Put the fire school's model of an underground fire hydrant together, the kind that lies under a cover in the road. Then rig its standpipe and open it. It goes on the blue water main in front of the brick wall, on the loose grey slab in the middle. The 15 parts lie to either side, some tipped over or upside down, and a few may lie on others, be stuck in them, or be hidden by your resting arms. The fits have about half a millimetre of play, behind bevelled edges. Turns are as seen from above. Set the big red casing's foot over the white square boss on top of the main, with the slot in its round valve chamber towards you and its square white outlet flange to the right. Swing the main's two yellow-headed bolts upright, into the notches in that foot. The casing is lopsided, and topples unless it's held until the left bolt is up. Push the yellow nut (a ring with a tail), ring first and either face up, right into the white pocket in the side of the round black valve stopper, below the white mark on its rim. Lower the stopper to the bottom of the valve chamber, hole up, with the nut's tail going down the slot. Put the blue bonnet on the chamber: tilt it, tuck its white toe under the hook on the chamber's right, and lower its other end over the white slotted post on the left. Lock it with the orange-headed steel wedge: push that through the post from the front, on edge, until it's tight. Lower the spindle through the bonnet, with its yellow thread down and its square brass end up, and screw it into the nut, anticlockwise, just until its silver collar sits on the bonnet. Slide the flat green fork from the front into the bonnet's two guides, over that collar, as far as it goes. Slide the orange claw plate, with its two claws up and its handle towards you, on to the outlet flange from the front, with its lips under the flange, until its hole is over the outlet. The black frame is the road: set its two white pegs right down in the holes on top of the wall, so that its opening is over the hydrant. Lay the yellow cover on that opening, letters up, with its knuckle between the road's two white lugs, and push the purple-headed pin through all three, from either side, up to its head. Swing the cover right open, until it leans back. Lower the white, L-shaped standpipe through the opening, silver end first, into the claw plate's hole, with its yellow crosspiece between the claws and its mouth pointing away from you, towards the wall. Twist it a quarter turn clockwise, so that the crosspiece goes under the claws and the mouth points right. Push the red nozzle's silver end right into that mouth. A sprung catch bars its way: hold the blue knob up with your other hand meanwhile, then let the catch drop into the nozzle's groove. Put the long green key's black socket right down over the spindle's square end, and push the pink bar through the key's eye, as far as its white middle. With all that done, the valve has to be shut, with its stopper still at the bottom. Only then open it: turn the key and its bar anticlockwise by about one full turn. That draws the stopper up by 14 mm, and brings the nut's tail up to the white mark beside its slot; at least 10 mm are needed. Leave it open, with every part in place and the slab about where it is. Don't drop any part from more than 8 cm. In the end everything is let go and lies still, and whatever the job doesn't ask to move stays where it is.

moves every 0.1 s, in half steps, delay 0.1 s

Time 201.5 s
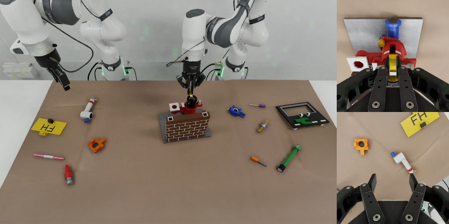C552 R397644399499600501429499570066e411572518 L529671414502597476599502515014e609574513

L498494501
L502498503
L504500505
L504500505
L504500505
L504500505
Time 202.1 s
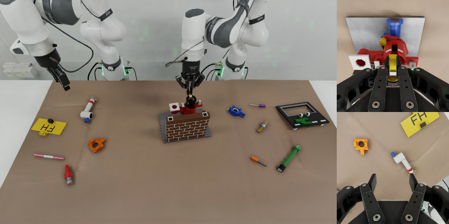C552 R397644399499600501429499570066e411572518 L529671414502597476599502515014e608574512

L502498503
L504498502
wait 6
L503500500
L503502500497498500490
L503506500
L503510500
